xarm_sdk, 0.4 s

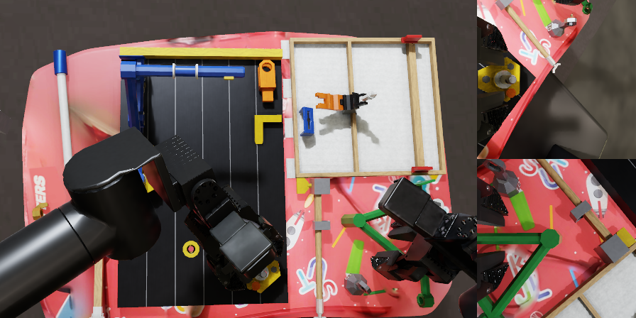R 274 -304 25, 1 18 -98, 80 -59 -10, 32. L 247 -84 67, -51 -44 -74, -65 76 -1, 33. Camera 301 7 858, 14 -8 -99, -1 -100 8
right.set_servo_cartesian([274.0, -304.3, 25.0, -174.0, -8.4, 52.6])
right.set_gripper_position(332)
left.set_servo_cartesian([246.5, -84.2, 67.1, -179.5, -42.2, -140.1])
left.set_gripper_position(345)

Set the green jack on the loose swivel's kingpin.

right.set_servo_cartesian([273.8, -304.1, 25.0, -174.0, -8.4, 52.6])
right.set_gripper_position(0)
left.set_servo_cartesian([245.9, -84.9, 67.2, -179.5, -42.2, -140.2])
left.set_gripper_position(353)
